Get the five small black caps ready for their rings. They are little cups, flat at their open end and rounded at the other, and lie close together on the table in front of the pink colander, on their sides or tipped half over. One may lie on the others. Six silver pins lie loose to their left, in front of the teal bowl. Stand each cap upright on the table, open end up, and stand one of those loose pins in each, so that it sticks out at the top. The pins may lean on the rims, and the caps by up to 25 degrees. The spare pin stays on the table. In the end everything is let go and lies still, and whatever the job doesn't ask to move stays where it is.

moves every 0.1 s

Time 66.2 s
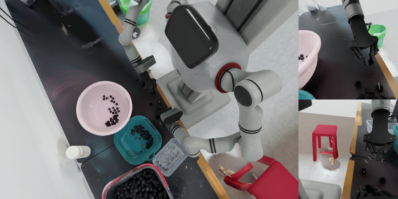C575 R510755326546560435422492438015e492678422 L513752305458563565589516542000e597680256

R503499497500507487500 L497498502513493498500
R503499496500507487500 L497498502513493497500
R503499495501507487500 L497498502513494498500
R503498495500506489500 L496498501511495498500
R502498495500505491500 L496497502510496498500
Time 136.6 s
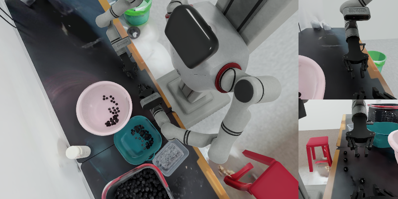C575 R482751349545550426414500449023e485675419 L493743333461547579590500545020e571680252

hold
hold
hold
hold
hold
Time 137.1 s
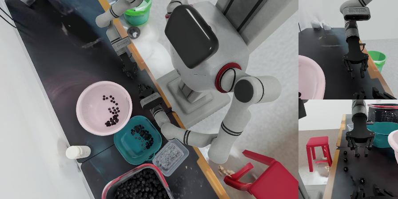C575 R482751349545550426414500449023e485675419 L493743333461547579590500545020e571680252

done
